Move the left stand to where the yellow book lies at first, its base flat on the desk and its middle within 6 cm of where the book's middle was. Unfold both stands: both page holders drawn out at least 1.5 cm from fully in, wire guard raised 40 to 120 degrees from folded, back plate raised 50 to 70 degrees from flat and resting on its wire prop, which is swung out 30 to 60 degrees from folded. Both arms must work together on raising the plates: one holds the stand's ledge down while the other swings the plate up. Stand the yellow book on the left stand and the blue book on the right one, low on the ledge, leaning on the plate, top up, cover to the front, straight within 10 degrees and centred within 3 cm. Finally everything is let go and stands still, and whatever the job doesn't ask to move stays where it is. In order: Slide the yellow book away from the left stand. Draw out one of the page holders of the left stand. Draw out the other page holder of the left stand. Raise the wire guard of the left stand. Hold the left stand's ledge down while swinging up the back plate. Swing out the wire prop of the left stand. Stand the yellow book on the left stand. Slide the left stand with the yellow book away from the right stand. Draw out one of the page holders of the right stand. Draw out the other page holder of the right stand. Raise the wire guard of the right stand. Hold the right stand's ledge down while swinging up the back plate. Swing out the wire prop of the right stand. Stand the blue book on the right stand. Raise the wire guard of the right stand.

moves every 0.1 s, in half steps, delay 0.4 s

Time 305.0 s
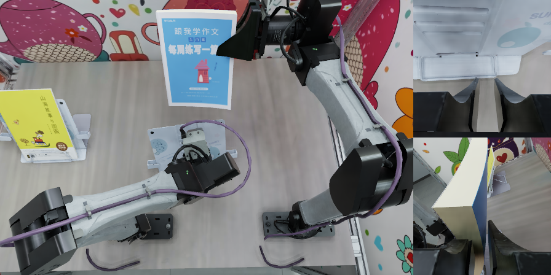C570 R503612338400500501501544590014 L499688288506584554597482518020

L509502511511492495500
L503500508510494497500
L501500508510496499500
L501500508510496499500
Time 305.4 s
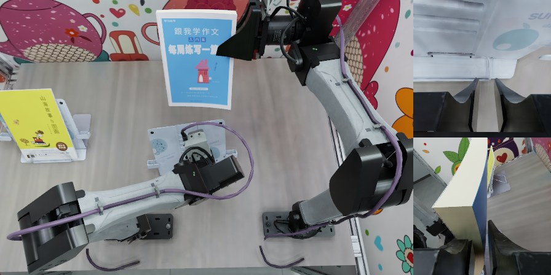C570 R503612338400500501501544590014 L501690289505583555595480523020

L501500508508498499500
L499502506506498499500
L497502504
L496504501
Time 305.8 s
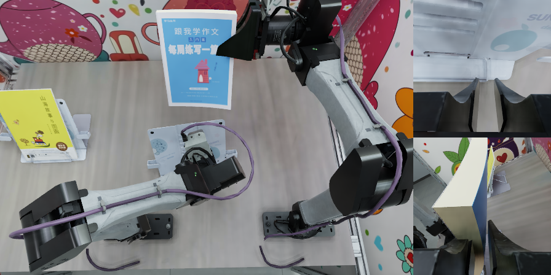C570 R503612338400500501501544590014 L502690290504582556595479524020

hold
hold
hold
hold
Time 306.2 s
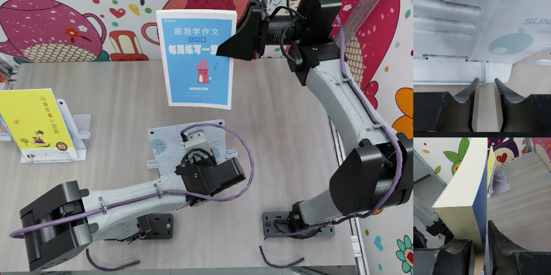C570 R503612338400500501501544590014 L502690290504581559594477524020

L499510506500498502492
L499518510497496504492
L498524514497494506495
L498522514497494506500
L500518514499494504500
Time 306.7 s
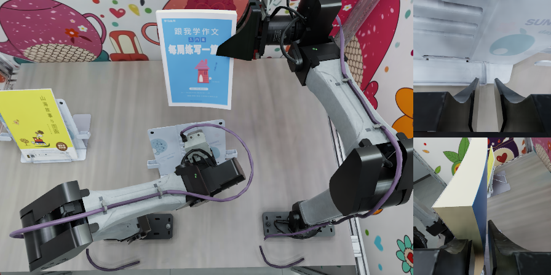C570 R503612338400500501501544590014 L502691291504581559594477524018

L502514514
L502512512
L502510512
L499512510
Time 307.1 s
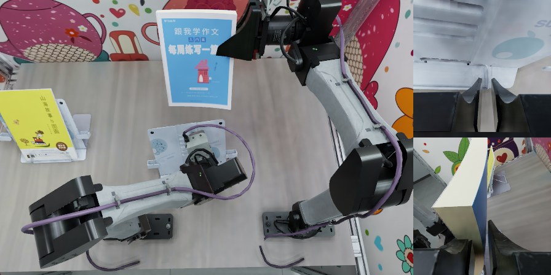C570 R503612338400500501501544590014 L502694291500582558595481526012

L497514510
L497510508
L495506507
L495504507
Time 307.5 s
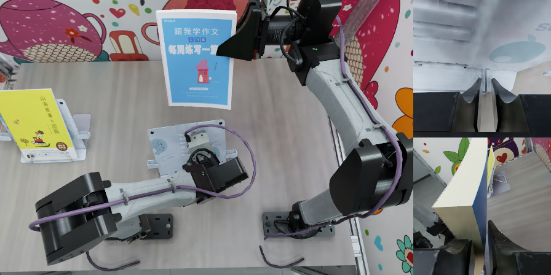C570 R503612338400500501501544590014 L503696292501581558595480526012

L495504507
L493504505
L493504505
L493504503
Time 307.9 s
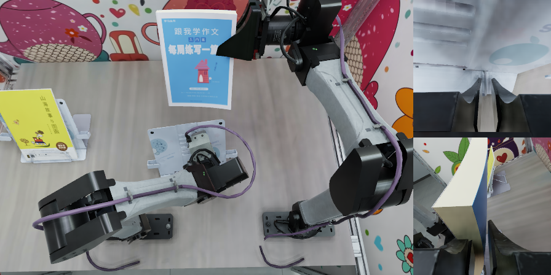C570 R503612338400500501501544590014 L503697292501581558594480526012

L495502503
hold
hold
L498502500
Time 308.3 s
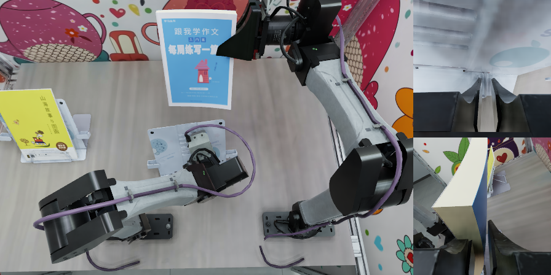C570 R503612338400500501501544590014 L503697293500581558594480527012

L498504500
L498506500
L496508499
L496508499
L498508500
L496508499
L496508499
L496508499
L496508497
L496508497
L496508497
L496508497
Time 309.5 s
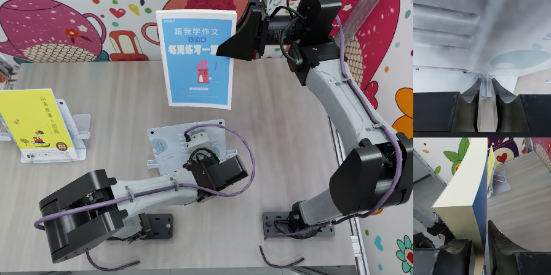C570 R503612338400500501501544590014 L503697293500581559594480527012

L496508497
L496508497
L496508497
L496508497
L496506497498500502495
L496504499498500502495
L496504497498502502492
L499504496498502502495
L497504493
L497504493
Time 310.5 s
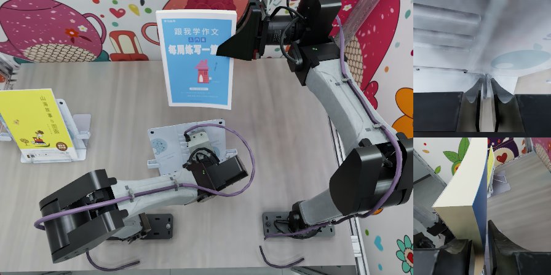C570 R503612338400500501501544590014 L502697294500581559594480528005

L497504493
L497504495
L497504495
L497504495
L497504495
L497504495
L497502495
L499502496
L499502496
L499502496
L499502496
L499502496
L499502496
L499502496
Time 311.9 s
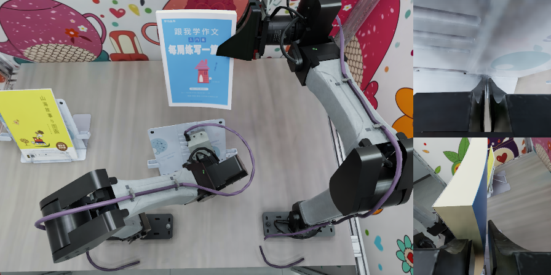C570 R503612338400500501501544590014 L503697294500581559594480527003

L499502496
L499502496
L498500498504500501498
L498496500510500501498
L498494500516500502498
L496492501522498503498
L496488499530496504498
L496486499534496503498
L496484499538496503498
L496484499540496504498
L496484501540494504498
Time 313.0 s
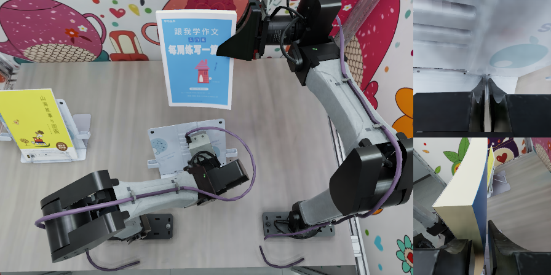C570 R503612338400500501501544590014 L503697294499576566595480525003

L496484501542494502498
L496484499542496502498
L496482499542496502498
L496482497540496502498
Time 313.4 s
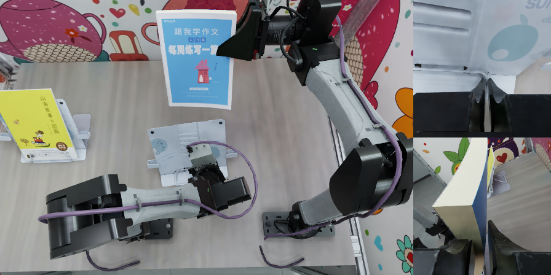C570 R503612338400500501501544590014 L503695293498562578596478520003

L496482497540496502498
L496484499528496502498
L496486501516496500498
L498488502506496499498
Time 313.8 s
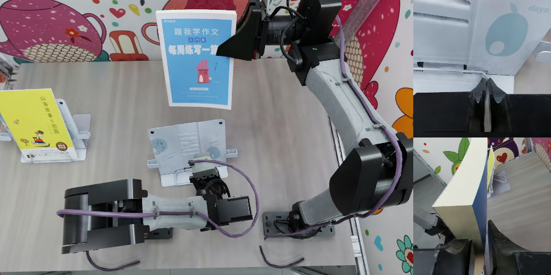C570 R503612338400500501501544590014 L503694292497545589596477515003

L498488502
L498488502
L498488502
L500488502
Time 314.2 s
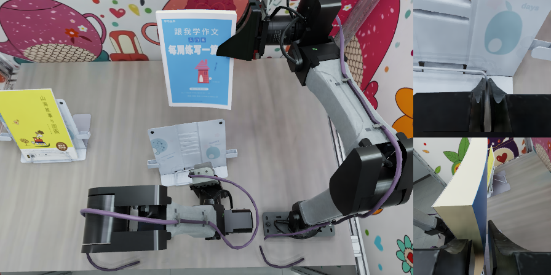C570 R503612338400500501501544590014 L503694292496535593596475514003

L502488502
L504490503
L506490503
L508490503
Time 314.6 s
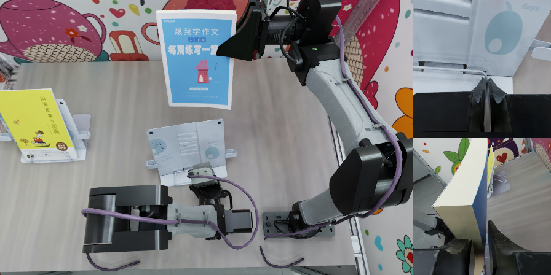C570 R503612338400500501501544590014 L502694292495535593596475515003

L508490503
L508492503
L508492503
L508492503
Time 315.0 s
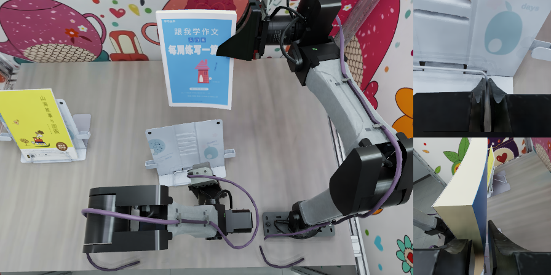C570 R503612338400500501501544590014 L501693291494536593596477515003

L508492503504502499522
L508492503504502499522
L508494503503502496517
hold
L504504499
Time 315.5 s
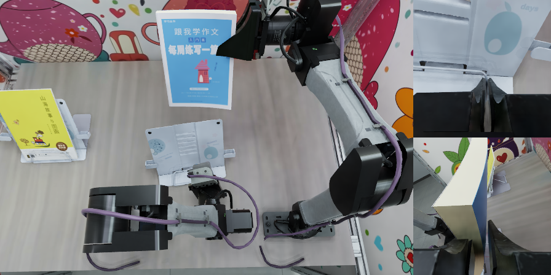C570 R503612338400500501501544590014 L501693292494535593596477515007

L504504499499500494500
L502504498499498494500
hold
hold
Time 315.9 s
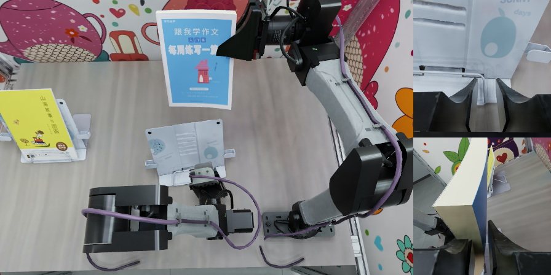C570 R503612338400500501501544590014 L502692292494533594597478513024

hold
hold
hold
L498504498
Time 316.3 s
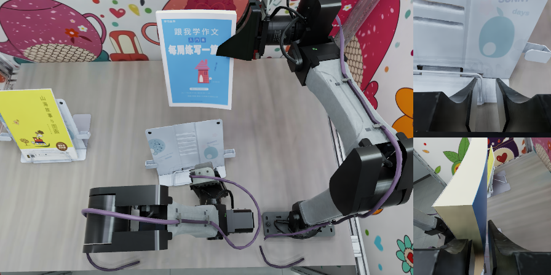C570 R503612338400500501501544590014 L502692292495533594596477513024

L498504500
L498504500
L496504497
L496504499
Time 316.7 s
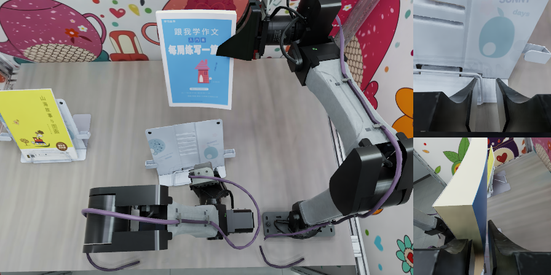C570 R503612338400500501501544590014 L503692292495533594596475514024

L496504499
L496504497
L496504499
L492508497490502503500
L488512496480504501500
L492510497480504499500
L504502499475506492500
L512502500471510490500
L510502499463514489500
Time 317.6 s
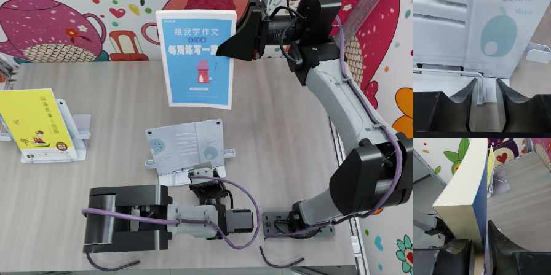C570 R503612338400500501501544590014 L501694291495536593596478514024

L514502498459518488500
L521502497457522488500
L523504493455524488500
L523504491455526488500
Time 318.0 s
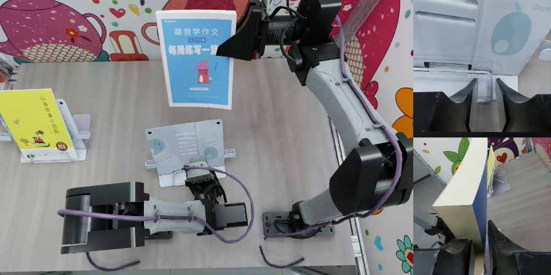C570 R503612338400500501501544590014 L499694292497548588596477516024

L524504489457526488500
L522502487461526488500
L524500485465526489500
L524496485477522491500
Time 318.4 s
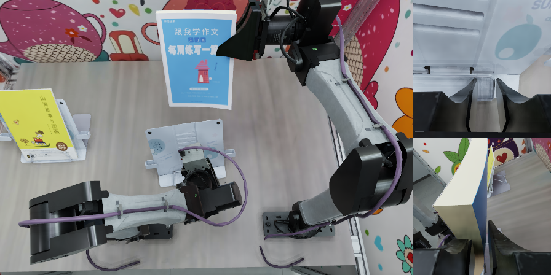C570 R503612338400500501501544590014 L499695293504565576595475517024

L524492487485518492500
L523488491493514491500
L521486495495510491500
L521486497495508491500
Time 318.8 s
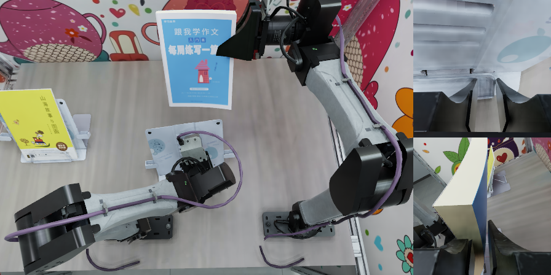C570 R503612338400500501501544590014 L499697292510577563596475515024

L518486499497506492500
L516486502499504492500
L514486504501502494500
L511486508
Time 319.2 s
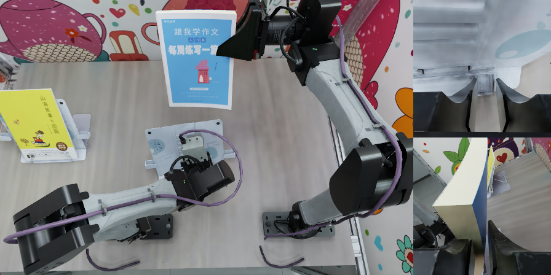C570 R503612338400500501501544590014 L500697291513578561596475512024

L509488507
L507492507
L501496504
L501498504
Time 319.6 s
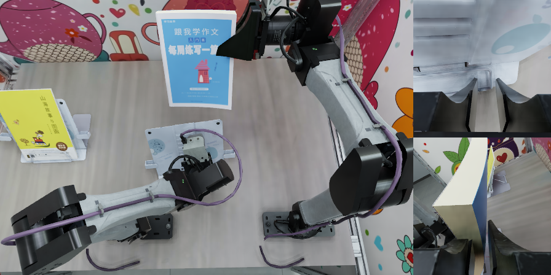C570 R503612338400500501501544590014 L501696290516579559596474510024

L501498504
L501498504
L499498504
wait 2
L499500504502500500488
L501502506502500500488
L501504508502500500493
L503506510
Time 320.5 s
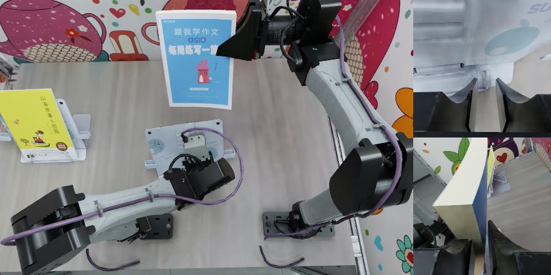C570 R503612338400500501501544590014 L502695290516579559596473510024

L503506508
L503508505
L502510500
L502510500
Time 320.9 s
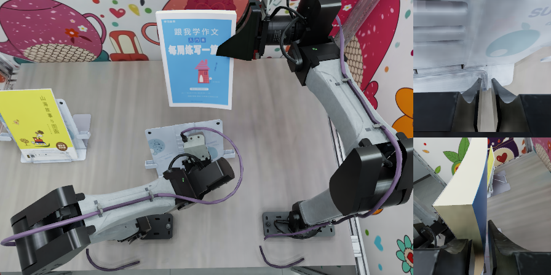C570 R503612338400500501501544590014 L501695291516579559596473511012

L500510500
L500510498
L500510498
L498508498
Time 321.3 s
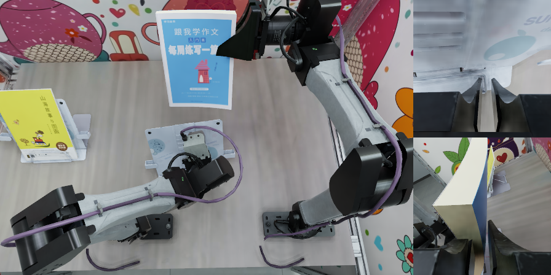C570 R503612338400500501501544590014 L502695292517578560595472510012

L498506498
L496504497
L496504497
L496506497
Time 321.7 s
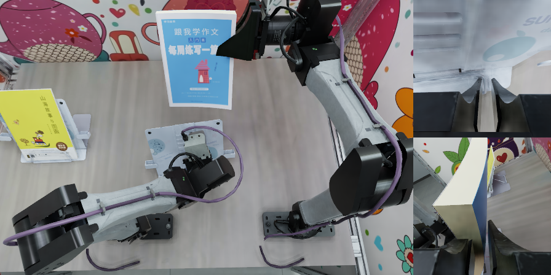C570 R503612338400500501501544590014 L502696292516578560596472510012

L496506497
L496504497
L496504497
L496504497
L496504497
L496502497
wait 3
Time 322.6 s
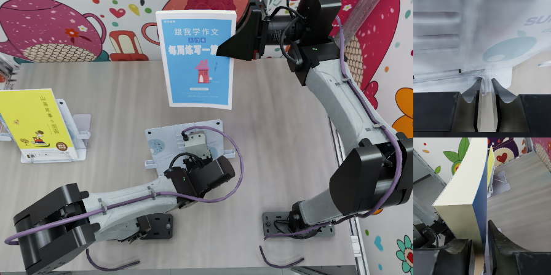C570 R503612338400500501501544590014 L502696292516578560596472510012

hold
L500500500500500500488
L500500500500500500488
hold
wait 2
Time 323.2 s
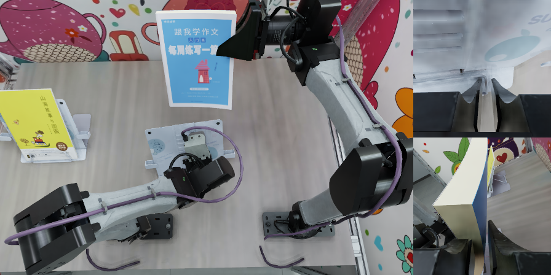C570 R503612338400500501501544590014 L502696292516578560596473510008

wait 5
L500498500504500501498
L498496500510500501498
L498494500520498503498
L498490500526498504498
L498490498532498504498
L500488498534498505498
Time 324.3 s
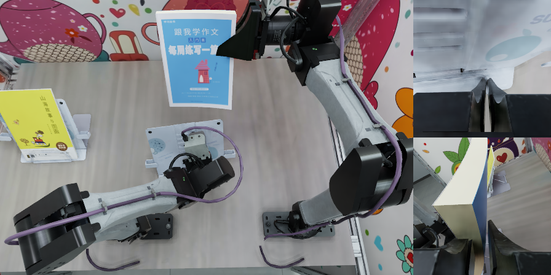C570 R503612338400500501501544590014 L502696292516578560596473510003

L500488498536498503498
L498488500538496503498
L497486504540494504498
L497486504540494504498
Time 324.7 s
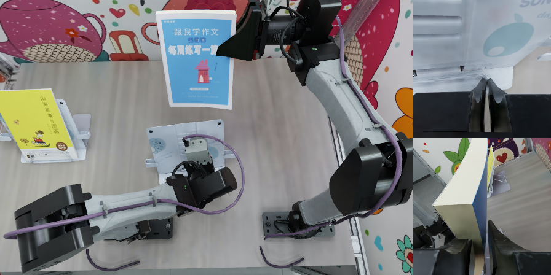C570 R503612338400500501501544590014 L502695291515569571596474505003

L497486504540494504498
L495486503542494504498
L494486501542494504498
L494486501542494504498
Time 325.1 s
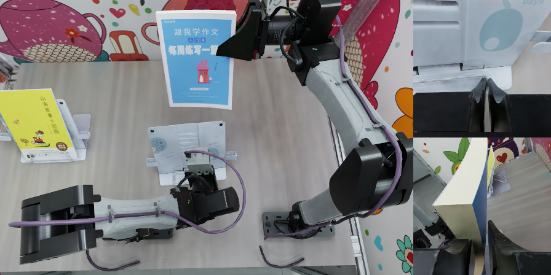C570 R503612338400500501501544590014 L503694290515556582597476499003

L492486501542494504498
L492486501540494504498
L492486501538494501498
L492488501534494503498
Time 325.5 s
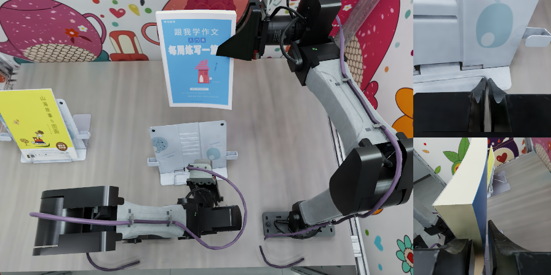C570 R503612338400500501501544590014 L504693289514540591597478494003

L492488503530496504498
L492488501525496506498
L490490503517498506498
L490490503513498506498
